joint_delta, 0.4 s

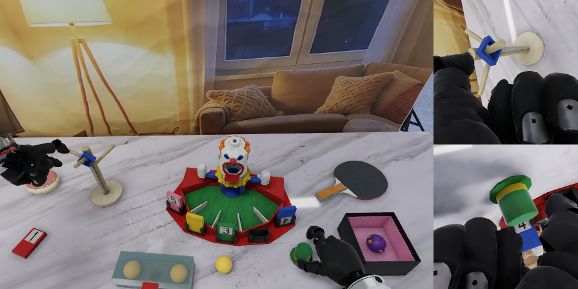R joints -114 -47 69 -101 -34 8 -17, 385 -226 38, 32 55 -77, -87 49 -1, 57, tips -71 -95 193, -59 -168 207, -50 -116 104, -25 -109 113, -14 -106 107. L joints 23 -16 -9 -96 -95 42 32, 533 370 217, 67 -58 -46, 2 63 -77, 40, tips -27 111 211, -13 153 212, -23 116 122, -2 109 119, 11 106 111. Camera 82 -8 695, 72 1 -69, 0 -100 -1

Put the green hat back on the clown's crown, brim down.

R525477481539488489491501 L500500500500500500500503t500500500i500499500
